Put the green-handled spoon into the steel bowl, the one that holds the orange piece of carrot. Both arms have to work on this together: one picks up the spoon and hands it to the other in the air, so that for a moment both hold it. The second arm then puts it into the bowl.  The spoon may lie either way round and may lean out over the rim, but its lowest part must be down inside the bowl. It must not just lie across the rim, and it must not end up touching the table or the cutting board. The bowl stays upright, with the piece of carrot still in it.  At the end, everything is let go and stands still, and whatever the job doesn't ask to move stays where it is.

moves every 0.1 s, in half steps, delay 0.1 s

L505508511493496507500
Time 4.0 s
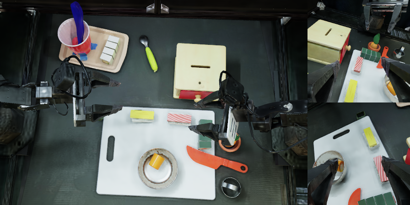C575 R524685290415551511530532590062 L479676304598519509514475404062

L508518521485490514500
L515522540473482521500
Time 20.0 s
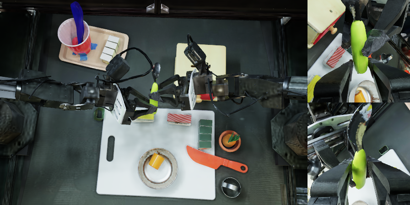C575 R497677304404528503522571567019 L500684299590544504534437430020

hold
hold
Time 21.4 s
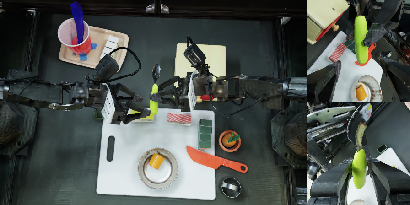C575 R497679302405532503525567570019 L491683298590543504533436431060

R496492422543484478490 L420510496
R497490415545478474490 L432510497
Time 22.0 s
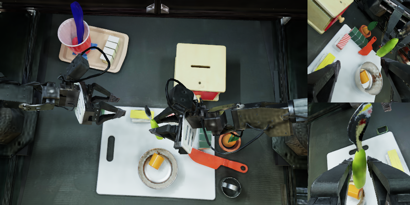C575 R497682282416554502521530593019 L479682298591542504533436431060

R495520423527468464490 L494514499
R496528425524466464490 L494516499
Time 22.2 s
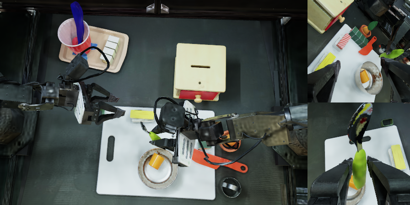C575 R497685273425566499512514598019 L478682298591542504533436431060

R496534429522466463490 L496516498
R495538435520464464490 L496512498
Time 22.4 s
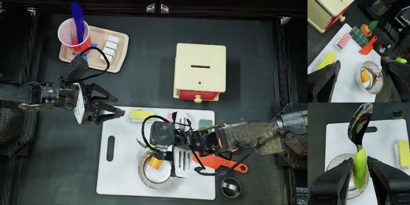C575 R497688268432573497504508600019 L478683298591542504533436431060

R495544439517462463490 L499508498
R495552447513460464490 L499506498
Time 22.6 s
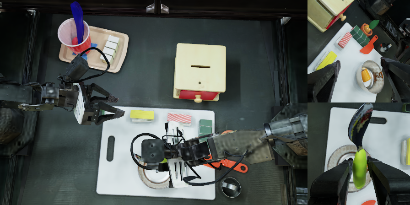C575 R498694261444583495489499599019 L478683298590543504534436431060

R496558453510458463490 L499504498
R495548465505466471490
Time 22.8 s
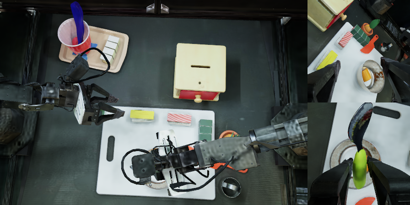C575 R498699258453588492479497598019 L478684298590543504534436431060

R494536475502476477490
R493514485500488488490
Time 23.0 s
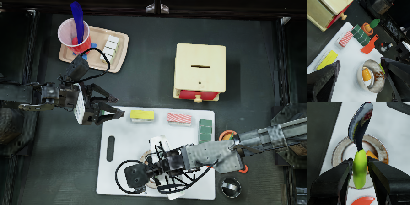C575 R498705255463592490468498595019 L478684298590543504534436431060

R490496492498496497490
R491488496
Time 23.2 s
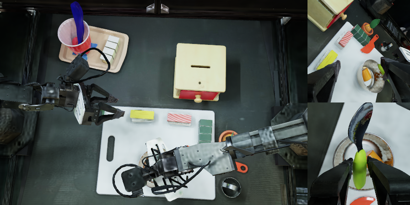C575 R498707254468594489465499594019 L478684298590544504534436431060

R492486498
R490486499
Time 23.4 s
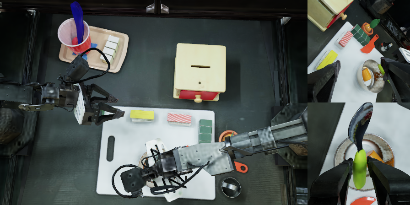C575 R498707254468594488465500594019 L478684298590544504534436431060

R490486499
R493488500
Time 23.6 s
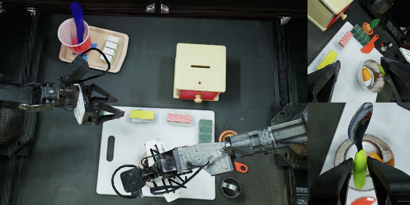C575 R498706254468594488465500594019 L478684298590544504534436431060

R497494502
R497494502
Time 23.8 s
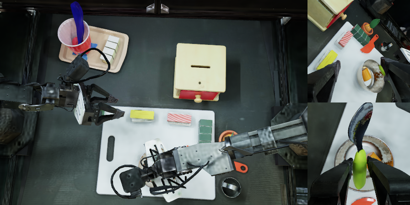C575 R497706254467594488465500594019 L478684298590544504534436431060

R497494502
R497496502
hold
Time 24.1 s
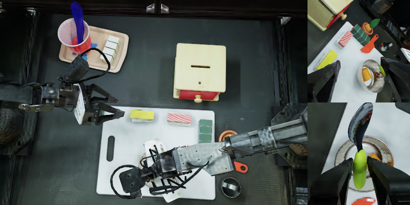C575 R497706254467594488465500594019 L478684298590544504534436431060

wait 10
R502524496
R503544493502500499490
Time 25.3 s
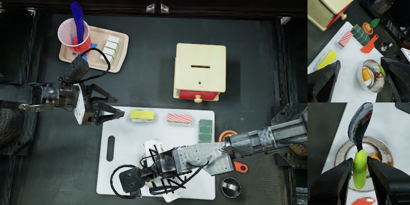C575 R497705254466593488465500594019 L478684298590544504534436431060

R506550494
R511558495503500493490
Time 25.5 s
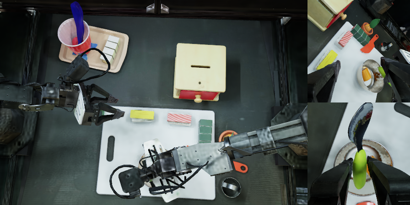C575 R496707253465593488465499594019 L478684298590544504534436431060

R513556494501498494490
R515556493500498493490
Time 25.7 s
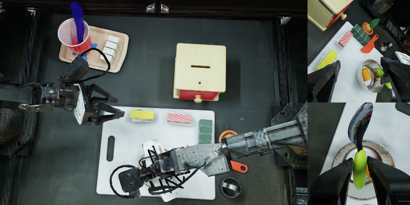C575 R495710254465593488465499594019 L478684298590544504534436431060

R513550494501498494490
R513544494501498494490
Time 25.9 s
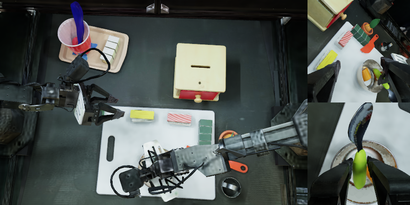C575 R495713253465593488465499594019 L478684298590544504534436431060

R513542494501498494490
R516538495501498494490
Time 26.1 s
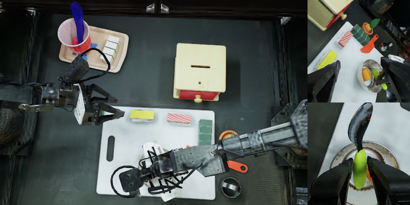C575 R495715253465593488465499594019 L478684298590544504534436431060

R516540495501498494490
R516540495503498493490
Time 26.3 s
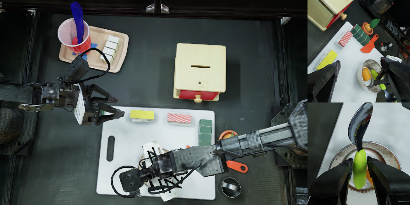C575 R495716253465593488465499594019 L478684298590544504534436431060

R516534495501498494490
R515526493501498494490
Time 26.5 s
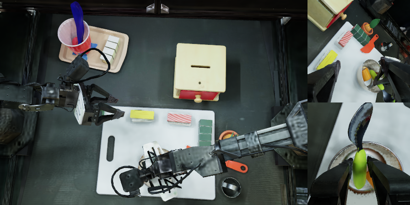C575 R495718253465593488465499594019 L478684298590544504534436431060

R515524493
R516524495501498494490
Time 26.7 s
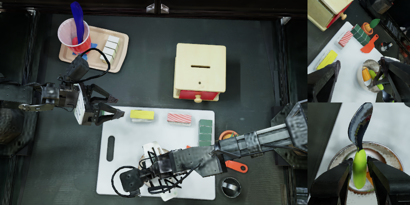C575 R495718253465593488465499594019 L478684298590544504534436431060

R514524496501498494490
R514522496
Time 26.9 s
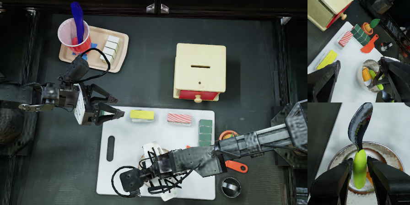C575 R495719253466593488465499594019 L478684298590544504534436431060

R511516495
R507510496
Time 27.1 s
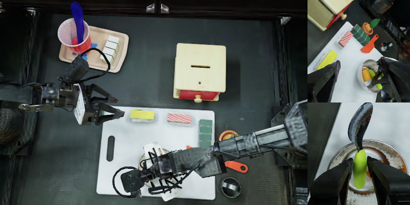C575 R496720253467594488465499594019 L478684298590544504534436431060

R504504500
R503502501
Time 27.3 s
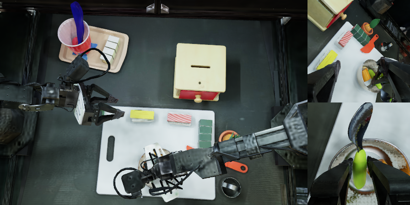C575 R497721253468594488465499594019 L478684298590544504534436431060

hold
hold
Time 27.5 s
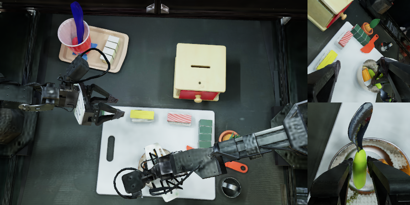C575 R497721253468594488465499594019 L478684298590544504534436431060

hold
R500500500500500500514
R500500500500500500512
R500500500500500500510
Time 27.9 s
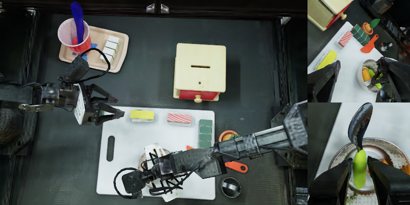C575 R497721253468594488465499594025 L478684298590544504534436431060

hold
hold
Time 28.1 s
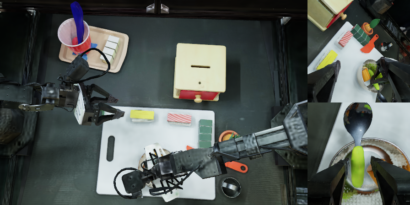C575 R497721253468594488465499594030 L478684298590544504534436431060

hold
R500476500
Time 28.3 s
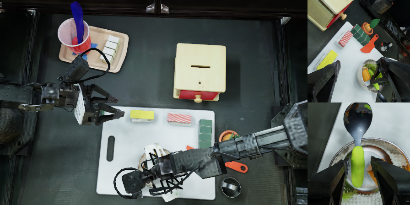C575 R497721253468594488465499594030 L478684298590544504534436431060

R500452500
R497412499501500502516
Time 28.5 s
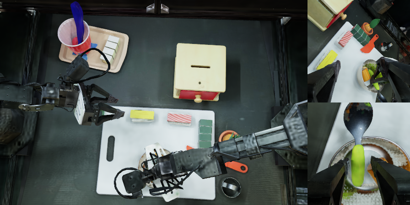C575 R498721253469595489464500593030 L478684298590544504534436431060

R489376497499500506516
R488374496499502506509
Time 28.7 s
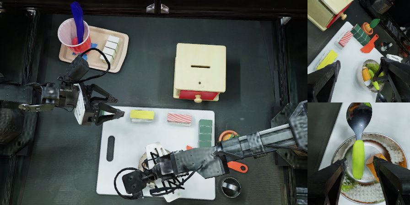C575 R499715253470595489464500593041 L478684298590544504534436431060

R489384497
R491422496
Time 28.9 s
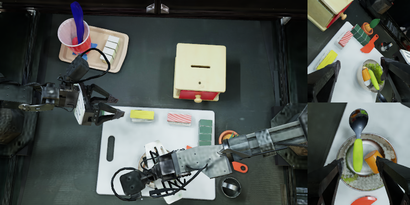C575 R498704253470595489464499593046 L478684298590544504534436431060

R492452498
R492470498
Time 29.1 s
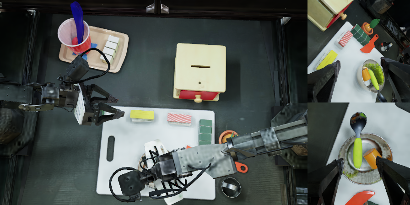C575 R498701253470595489464499593046 L478684298590544504534436431060

R493476500
R492474498497500507500
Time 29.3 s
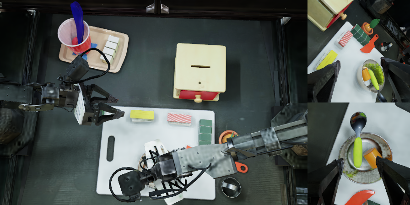C575 R498701253471595489464499593046 L478684298590544504534436431060

R492476498499500506500
R493480500
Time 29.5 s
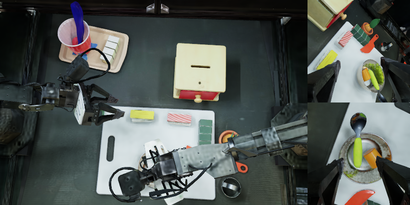C575 R498699253469594489464499593046 L478684298590544504534436431060

R496488500
R497496499
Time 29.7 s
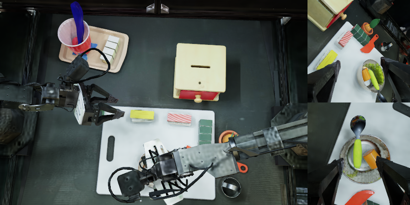C575 R498698253468594489464499593046 L478684298590544504534436431060

hold
hold
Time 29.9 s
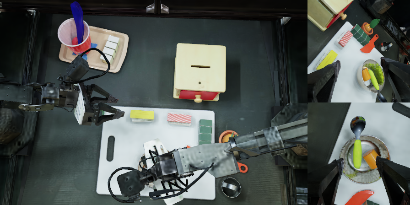C575 R497698253468594489464499593046 L478684298590544504534436431060

hold
hold
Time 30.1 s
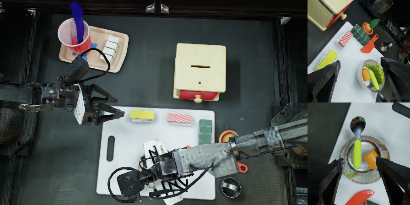C575 R497698253468594489464499593046 L478684298590544504534436431060

hold
hold
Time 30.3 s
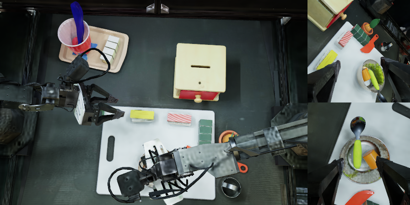C575 R497698253468594489464499593046 L478684298590544504534436431060

hold
hold
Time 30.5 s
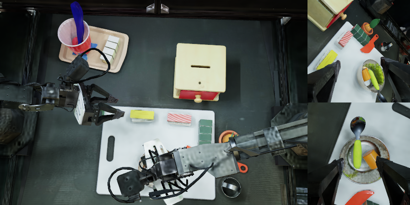C575 R497698253468594489464499593046 L478684298590544504534436431060

hold
hold
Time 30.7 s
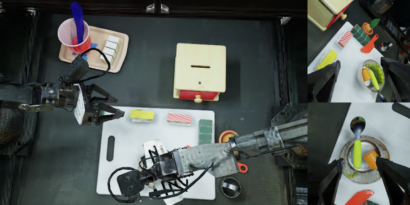C575 R497698253468594489464499593046 L478684298590544504534436431060

hold
hold
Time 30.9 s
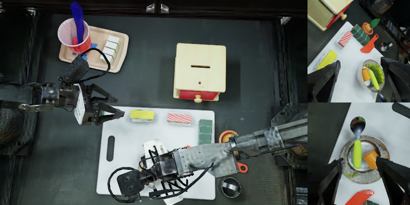C575 R497698253468594489464499593046 L478684298590544504534436431060

done
